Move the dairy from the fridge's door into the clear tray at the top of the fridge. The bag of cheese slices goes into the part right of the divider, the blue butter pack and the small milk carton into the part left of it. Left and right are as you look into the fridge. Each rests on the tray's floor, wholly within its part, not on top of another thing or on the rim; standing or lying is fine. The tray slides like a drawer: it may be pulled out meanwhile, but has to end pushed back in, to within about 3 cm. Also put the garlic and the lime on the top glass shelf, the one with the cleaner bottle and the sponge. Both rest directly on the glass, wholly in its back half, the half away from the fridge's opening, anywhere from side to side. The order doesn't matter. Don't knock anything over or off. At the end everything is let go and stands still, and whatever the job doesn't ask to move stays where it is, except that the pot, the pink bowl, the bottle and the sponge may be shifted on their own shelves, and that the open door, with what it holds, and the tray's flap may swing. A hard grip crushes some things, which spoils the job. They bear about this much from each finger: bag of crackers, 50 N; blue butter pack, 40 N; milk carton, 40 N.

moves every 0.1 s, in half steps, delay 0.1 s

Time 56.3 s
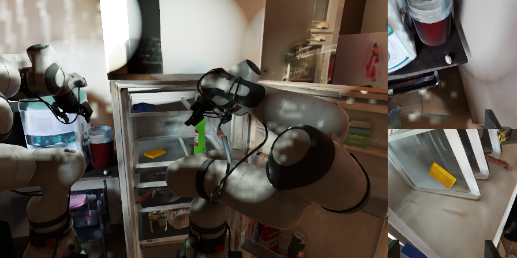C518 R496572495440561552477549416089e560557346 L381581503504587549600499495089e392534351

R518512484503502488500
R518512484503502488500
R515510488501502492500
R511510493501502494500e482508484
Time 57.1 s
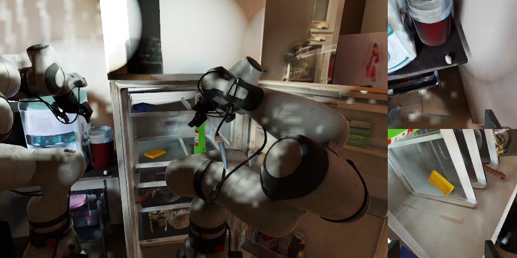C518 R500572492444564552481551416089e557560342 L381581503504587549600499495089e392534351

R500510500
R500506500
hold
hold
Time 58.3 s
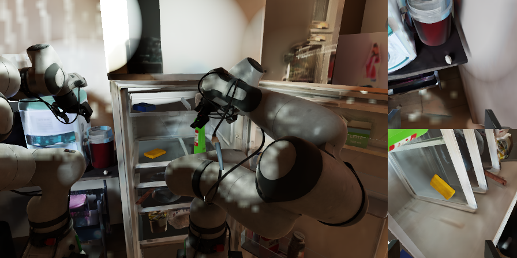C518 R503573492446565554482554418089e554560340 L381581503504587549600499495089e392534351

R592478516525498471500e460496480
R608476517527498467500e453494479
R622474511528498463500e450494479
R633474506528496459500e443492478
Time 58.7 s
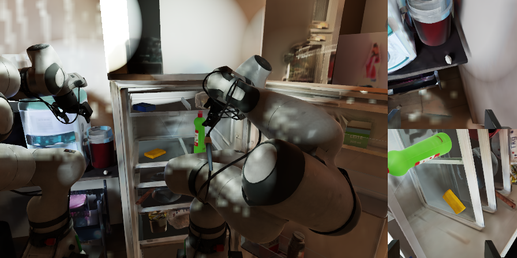C518 R515570493455564562491566426089e546560336 L381581503504587549600499495089e392534351

R645474499527496453500e440492480
R652474490527496449500e436490481
R659474481524496445500e432490483
R664474469520496442500e428488486
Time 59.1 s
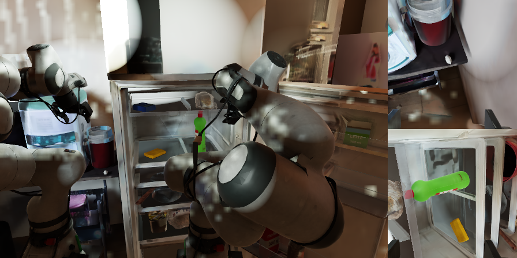C518 R538565492471562573512578438089e534561332 L381581503504587549600499495089e392534351

R667474458516496438500e426486490
R667476446511496434500e425484494
R666478434507494433500e423484496
R665482422503496431500e422482500
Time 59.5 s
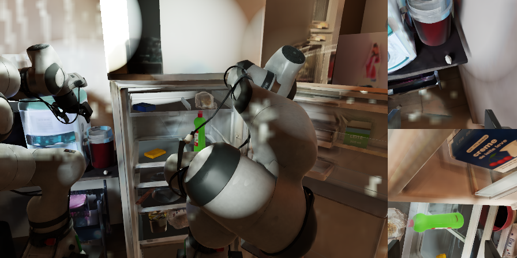C518 R561560485490560579537576447089e521561329 L381581503504587549600499495089e392534351

R661484410497496432500e422480504
R656484399491496433500e422480508
R647486392487496435500e425478512
R639486385483498437500e429476516
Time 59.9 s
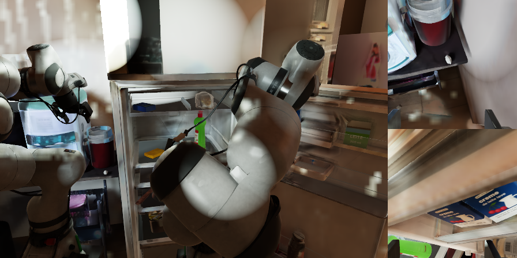C518 R580556472508559581559563449089e509561329 L381581503504587549600499495089e392534351

R630490382480498440500e432474519
R620492379476498442500e436474521
R608494380472498447500e442472522
R598494381471500451500e448472524
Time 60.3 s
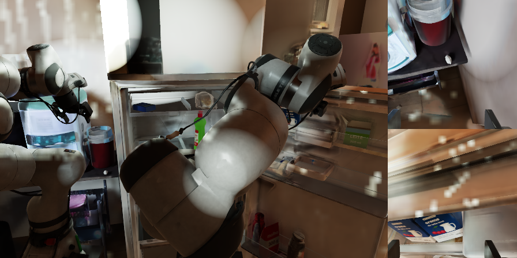C518 R599553452529557577576535445089e495561331 L381581503504587549600499495089e392534351

R586496386469500457500e454472525
R577498391470500463500e462472524
R566500400471498469500e468472521
R559502411473498473500e476474521
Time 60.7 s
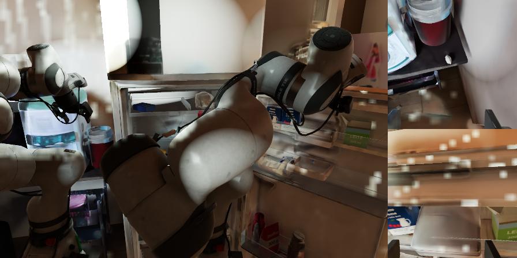C518 R607550438541557571580514442089e486561333 L381581503504587549600499495089e392534351

R550504426476498478500e484474518
R542506441478500484500e491476513
R534508458483500490500e499476510
R528508475485500496500e507476505
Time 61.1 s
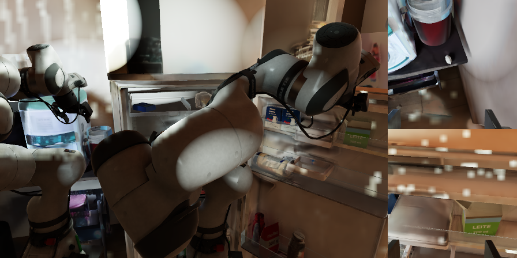C518 R612549428548557567581500442089e481561336 L381581503504587549600499495089e392534351

R524510483488498499500
R523510490490498499500
R523510490490500501500
R523508491492500501500
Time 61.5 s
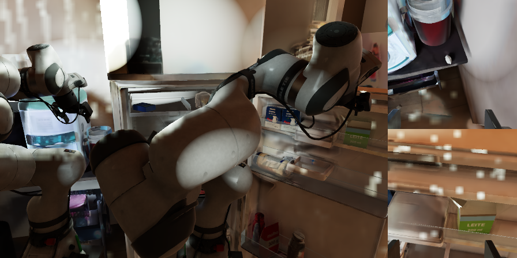C518 R612549426549558566581498442089e481560336 L381581503504587549600499495089e392534351

R521508492492500501500
R519506494492500501500
R514504499
R508500501
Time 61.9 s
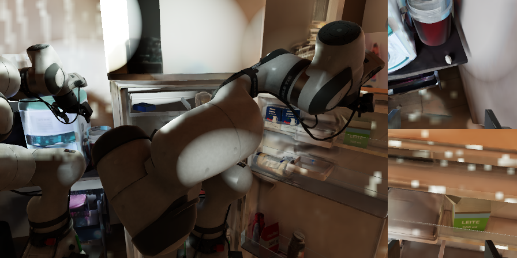C518 R615551425549560563581496441089e482558337 L381581503504587549600499495089e392534351

hold
hold
hold
R496500498
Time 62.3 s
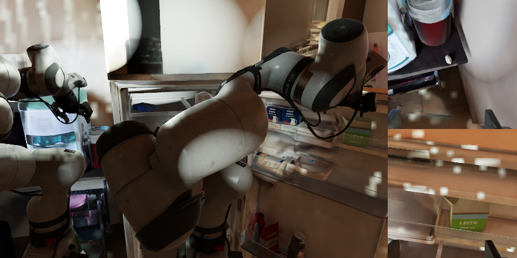C518 R615550425548561563581496442089e483557337 L381581503504587549600499495089e392534351

R496500500
R496500500
R496500500
R496500500
R496500500
R496500500
R496500500
R496500500
R496502500
R496502502
R496502502
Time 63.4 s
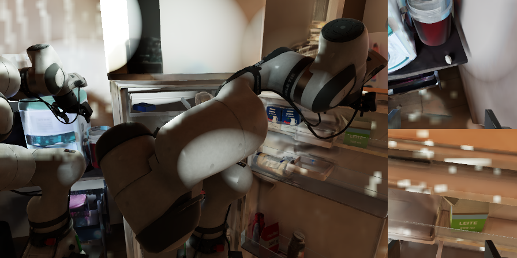C518 R615550425549560563581496442089e483557336 L381581503504587549600499495089e392534351

R498502502
hold
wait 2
R527512509506502499500
R552526517510504499500
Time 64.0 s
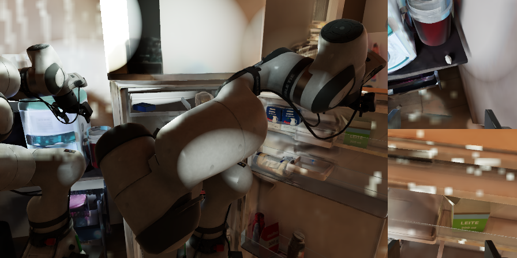C518 R615551425548560563581496442089e483558336 L381581503504587549600499495089e392534351

R556524520510504497500
R570530531512504497500
R580530538512506497500
R570524531508506497500
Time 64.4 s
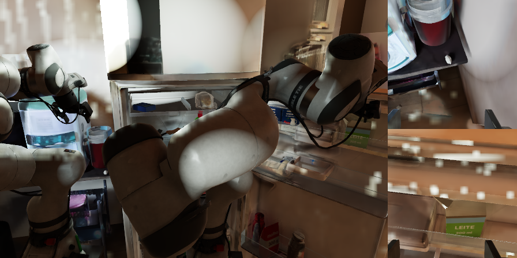C518 R621555427549556566581499441089e486557335 L381581503504587549600499495089e392534351

R570526533506506499500
R570524535504508498500
R570526539502508498500
R569528543500508500500
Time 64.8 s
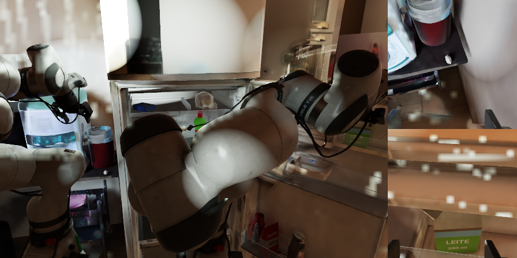C518 R629559432550553568580501440089e493553334 L381581503504587549600499495089e392534351

R565528543498508500500
R563524540498508500500
R560518532498508500500
R557514524498508500500
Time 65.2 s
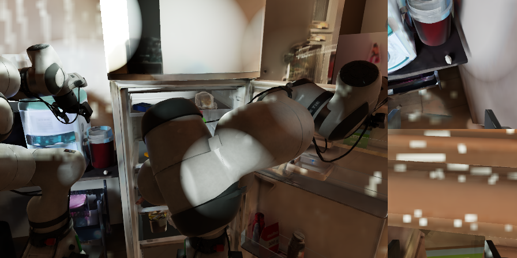C518 R635565440550553568580501440089e501547336 L381581503504587549600499495089e392534351

R548504513498508500500
R539502506498508500500
R529504509498506500500
R525504509
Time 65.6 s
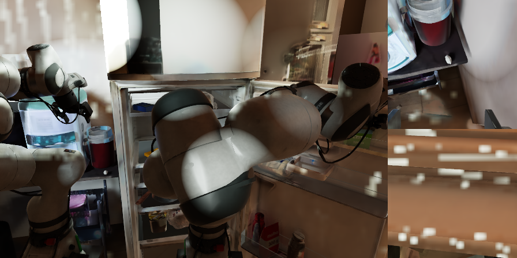C518 R638565440552552568579500439089e504544337 L381581503504587549600499495089e392534351

R523504510
R523502510
R521504508500504502460
R517502506498502502460
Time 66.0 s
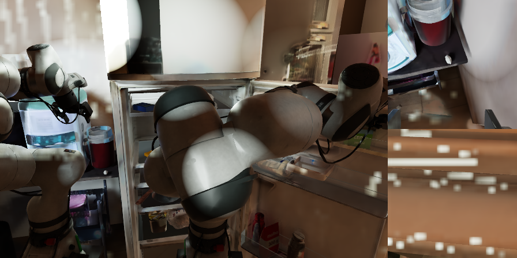C518 R640565441552552567579500438088e505543338 L381581503504587549600499495089e392534351

R510498501500502500460
R504494496500502500460
R501496492500502498460
R501496492500502498460
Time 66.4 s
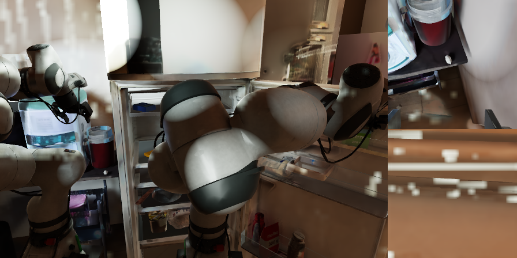C518 R641566442552553567578501438074e507541339 L381581503504587549600499495089e392534351

R501496492500502498460
R501496492
R501496492
R501496492
R501496492
R497484486511510489490
R494474479522518480490
R487466471533518470490
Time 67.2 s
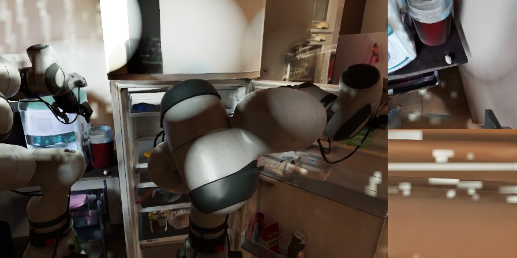C518 R642565442556550566576501435074e506541339 L381581503504587549600499495089e392534351

R478460466541516466490
R468458465545506465490
R460456466548498463490
R452450467550492458490
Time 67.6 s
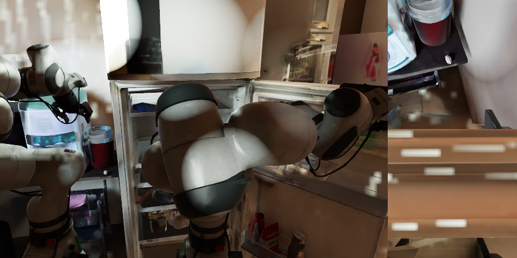C518 R643564437567530568571502429074e504547336 L381581503504587549600499495089e392534351

R449444471554490456490
R446438468548488459490
R444434462544490459490
R443424456531492467490
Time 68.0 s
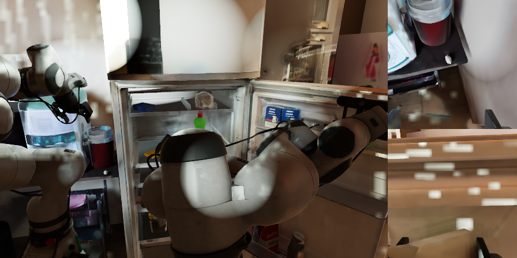C518 R640562434568509573573504431073e504562329 L381581503504587549600499495089e392534351

R442416450523494471490
R436410442510496479490
R427416437501496486490
R415428437492494501490
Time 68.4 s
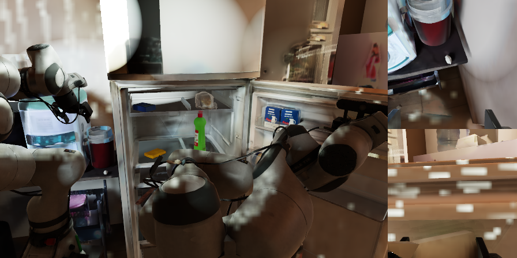C518 R636555428566498575575504434073e498579326 L381581503504587549600499495089e392534351

R407438438490492515490
R401448442489490529490
R402454448490490535490e388506542
R406458470486484536490e417480535
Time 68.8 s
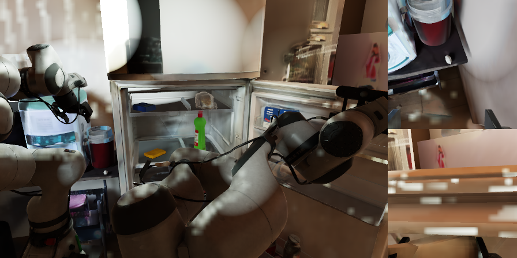C518 R628553422563512577576509436072e487583329 L381581503504587549600499495089e392534351

R413466491483478534490
R420480508478474535490
R427490516476472535490e492424517
R449488511482480524490e490428517
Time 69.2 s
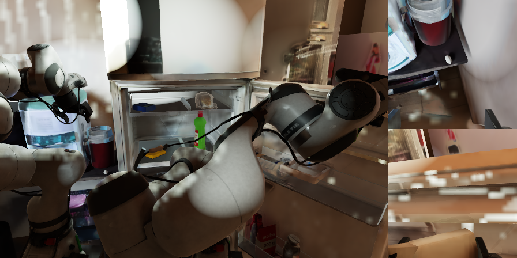C518 R617551421551531580579518442072e479578333 L381581503504587549600499495089e392534351

R455488509482482522490
R455492509480480520490
R453490509480480520490
R460482504487484513490e496446519
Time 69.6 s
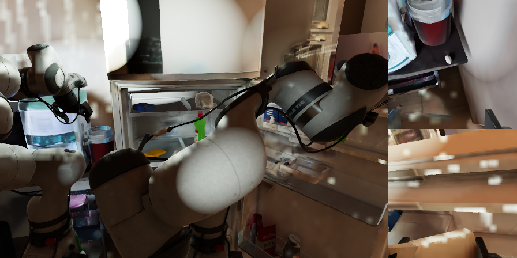C518 R612552423540545580581524447072e480568334 L381581503504587549600499495089e392534351

R462480504491486513490e494450519
R462482502491486511490
R460484500491486511490
R458484500491484511490
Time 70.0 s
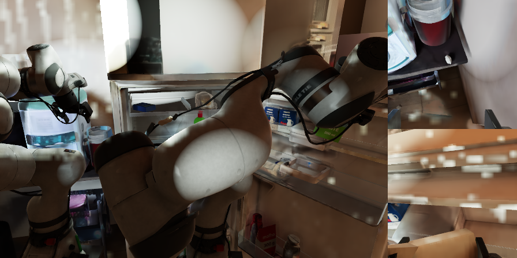C518 R609553424531554579581528449072e482560336 L381581503504587549600499495089e392534351

R458482502493484511490
R460478504495484509490
R466476502497488506490
R468474499500492502490
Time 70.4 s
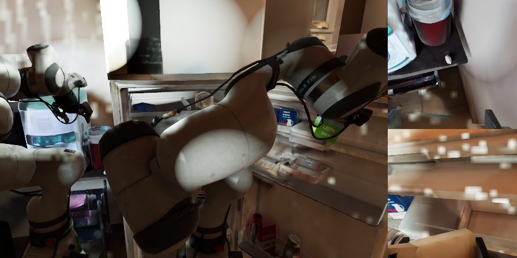C518 R607554425524559577582530452072e484557336 L381581503504587549600499495089e392534351

R470474497502494502490
R470476497504494500490
R470476497504494500490
R470476497504494500490
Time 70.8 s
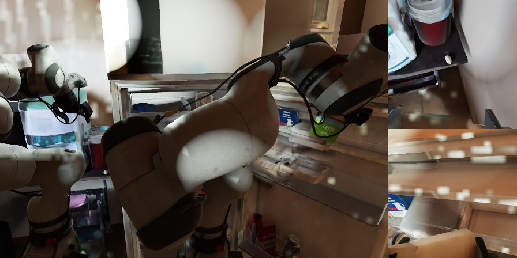C518 R606554425523560577582530452072e484556337 L381581503504587549600499495089e392534351

R473478495504494500490
R481486494
R487494495
R494498497
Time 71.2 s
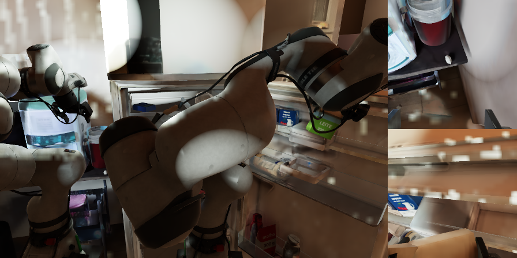C518 R604551425521559578583531454072e483556337 L381581503504587549600499495089e392534351

R496502500
R498502502
R498504504
R500504504
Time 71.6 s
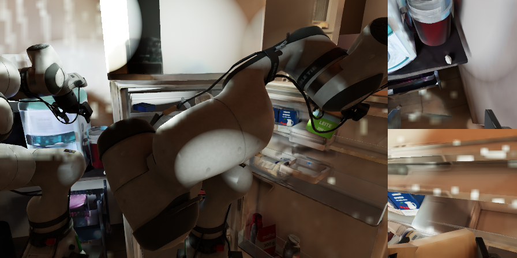C518 R603550425521559578584531455072e483556337 L381581503504587549600499495089e392534351

R500504504
R500504504
hold
hold
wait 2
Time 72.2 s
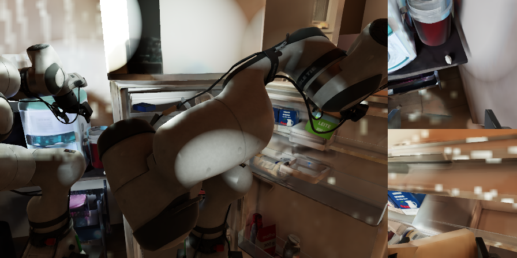C518 R603551425520559578584531455072e483556337 L381581503504587549600499495089e392534351

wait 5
R502498502e500500500
R501498508500502502490e502500500
R498498518503504506490e506500497
R493498529503504512490e513500495
R486498542506506517490e519502492
R482496554506506521490e527502487
R477494565507508527490e533502486
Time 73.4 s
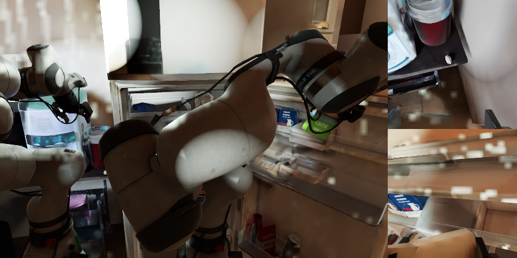C518 R602552429518558579581537455072e485557336 L381581503504587549600499495089e392534351

R471492571507508531490e537502486
R464492578508508535490e540502484
R459492583508510537490e542504483
R453494585506512542490e547504485
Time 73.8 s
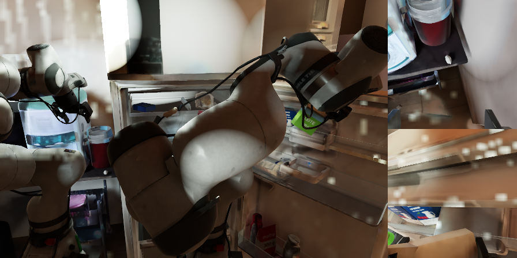C518 R597552440511557581573551454072e491557334 L381581503504587549600499495089e392534351

R445494590505512546490e549506485
R439496591505512548490e553506484
R434496594504512552490e557506486
R427496592502512554490e559506486
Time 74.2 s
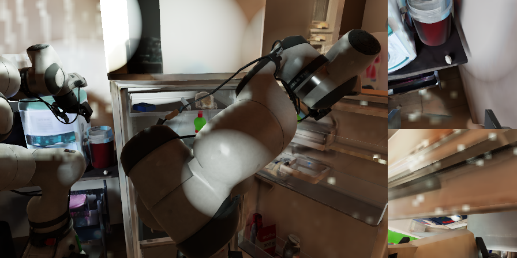C518 R589552454501557582557567453072e499557332 L381581503504587549600499495089e392534351

R419498591500514556490e561508487
R413498588498514557490e561508489
R406500584496514559490e563508491
R402500581492514559490e564508493
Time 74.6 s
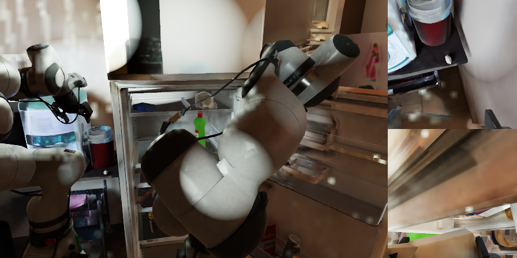C518 R577553468489556582533580450072e508558330 L381581503504587549600499495089e392534351

R400500577490514559490e566508495
R395502572488514560490e568508499
R392502566486514560490e566508501
R390504560484514560490e565508503
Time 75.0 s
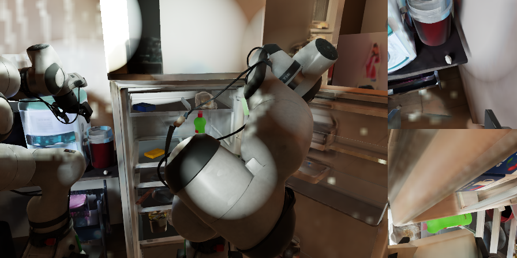C518 R564554478478556580510583445072e517558330 L381581503504587549600499495089e392534351

R389504552482514558490e565508505
R388506546480514556490e563508507
R390506540478514555490e561508508
R391506534475514553490e559508510
